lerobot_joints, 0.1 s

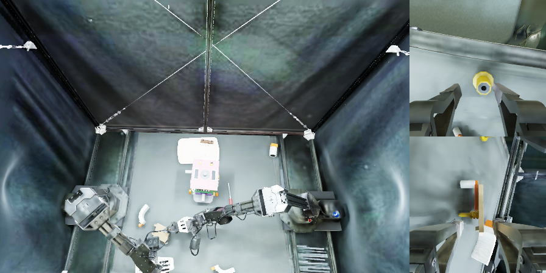R joints 6 38 6 -30 -19 -71, -106 161 46, -26 84 -48, -22 43 88, 39. L joints -42 14 20 0 53 -143, -266 187 47, -2 -1 -100, -18 98 -1, 41. Camera -212 12 1254, 44 -1 -90, 2 -100 2
{"right_j1.pos": 6.3, "right_j2.pos": 38.2, "right_j3.pos": 6.2, "right_j4.pos": -29.8, "right_j5.pos": -18.8, "right_j6.pos": -71.0, "right_grip.pos": 61, "left_j1.pos": -41.8, "left_j2.pos": 14.0, "left_j3.pos": 20.2, "left_j4.pos": -0.3, "left_j5.pos": 53.0, "left_j6.pos": -142.5, "left_grip.pos": 63}

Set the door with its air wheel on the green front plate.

{"right_j1.pos": 6.3, "right_j2.pos": 38.2, "right_j3.pos": 6.2, "right_j4.pos": -29.8, "right_j5.pos": -18.8, "right_j6.pos": -71.1, "right_grip.pos": 61, "left_j1.pos": -42.6, "left_j2.pos": 14.0, "left_j3.pos": 21.1, "left_j4.pos": 0.2, "left_j5.pos": 53.2, "left_j6.pos": -142.3, "left_grip.pos": 65}
